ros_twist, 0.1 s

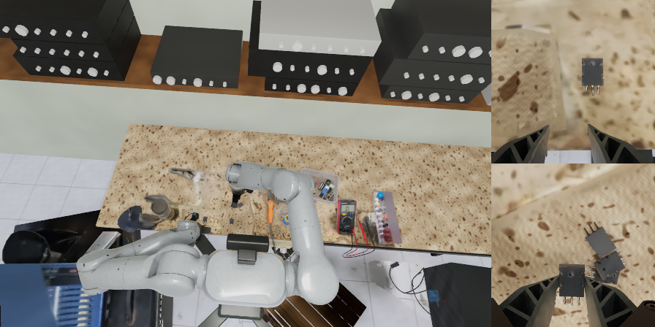R 411 56 55, 0 2 -100, -99 15 1, 18. L 238 230 33, 34 0 -94, 0 -100 0, 28. Camera -89 15 1324, 48 1 -88, 6 -100 2

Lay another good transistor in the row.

right_twist: {linear: {x: 0.007, y: 0.007, z: -0.002}, angular: {x: 0.01, y: -0.03, z: 1.21}}
right_gripper: {position: 0.015}
left_twist: {linear: {x: -0.025, y: 0.009, z: 0.006}, angular: {x: 0.00, y: 0.00, z: 0.00}}
left_gripper: {position: 0.028}
